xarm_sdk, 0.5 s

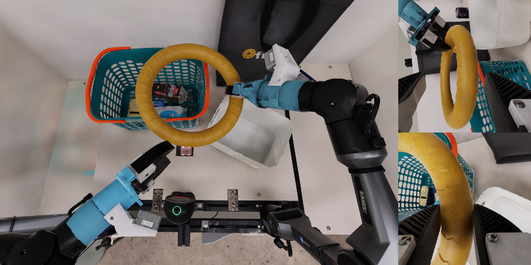R 349 -122 259, 45 51 -73, 13 -85 -52, 35. L 167 52 305, 69 -64 -33, -22 25 -94, 75. Camera 110 -25 692, 27 1 -96, 1 -100 0
right.set_servo_cartesian([349.3, -122.2, 259.3, -144.5, -26.8, -9.1])
right.set_gripper_position(316)
left.set_servo_cartesian([166.8, 52.3, 304.8, -109.5, 1.6, -133.6])
left.set_gripper_position(681)

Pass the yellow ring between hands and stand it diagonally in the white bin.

right.set_servo_cartesian([347.0, -147.1, 305.7, -154.2, -44.9, 9.1])
right.set_gripper_position(0)
left.set_servo_cartesian([163.4, 70.2, 315.9, -108.5, 1.2, -131.7])
left.set_gripper_position(684)
